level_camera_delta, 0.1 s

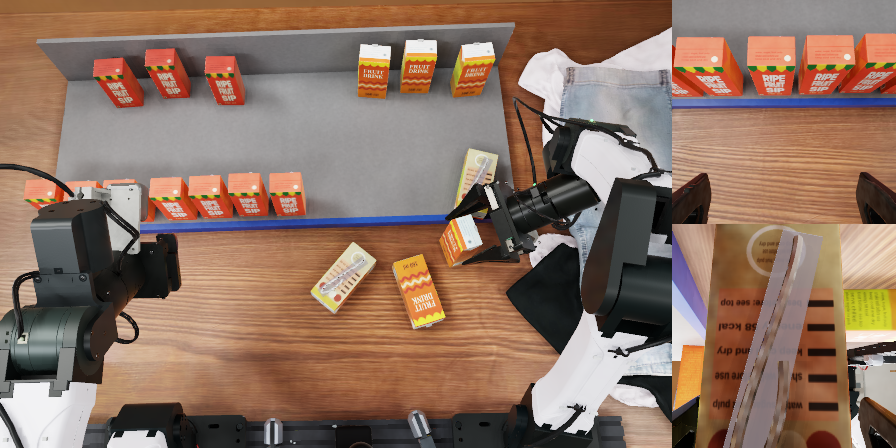R 171 818 242, -79 57 -22, 26 -1 -97, 65. L -251 689 198, 0 81 58, 100 -1 2, 69. Camera 901, -2 95 31, 100 2 0

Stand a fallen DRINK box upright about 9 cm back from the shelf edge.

R503505498500496494503 L500500500500500500499
